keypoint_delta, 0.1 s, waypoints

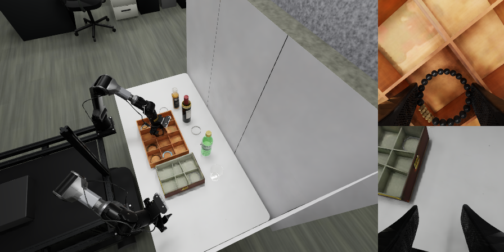R -103 927 178, 49 80 36, 59 1 -81, 50. L -188 1077 679, 13 99 -5, -28 -1 -96, 62. Camera 1133, 0 83 55, 100 0 0

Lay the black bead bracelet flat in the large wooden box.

R500500499501500498496500505 L501510504499500488505500512
